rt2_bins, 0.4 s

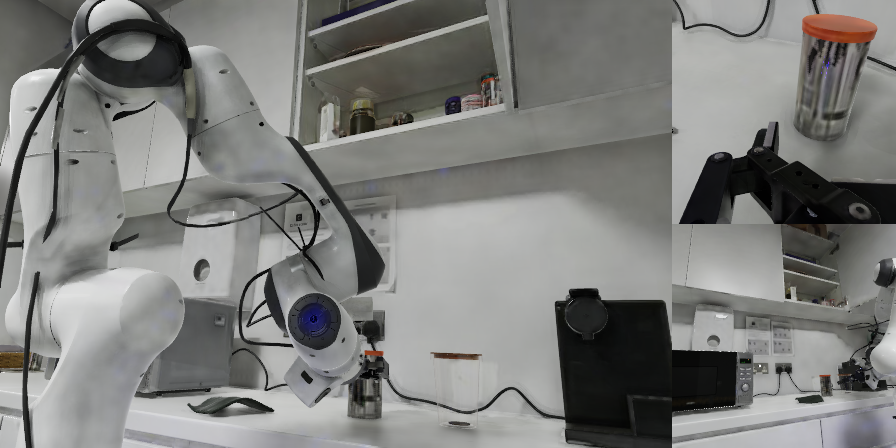R 459 -127 83, 91 32 -25, 35 -94 6, 88. Camera -355 -561 130, 83 49 27, 50 -86 4

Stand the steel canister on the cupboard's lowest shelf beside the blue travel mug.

0 130 125 126 135 129 121 0
